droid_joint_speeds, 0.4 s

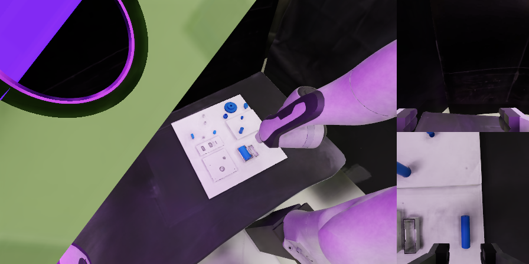R joints -9 7 -11 -163 15 171 20, 329 -394 81, 3 1 -100, -17 -99 -1, 30. L joints 1 -39 0 -158 2 177 45, 463 259 495, 85 2 -53, 1 -100 -2, 78. Camera 197 71 813, 39 -26 -89, -55 -83 0

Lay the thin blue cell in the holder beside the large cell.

[-0.11, 0.10, 0.12, 0.02, 0.01, 0.08, -0.01, 0.59, 0.00, 0.00, 0.00, 0.00, 0.00, 0.00, 0.00, 0.00]
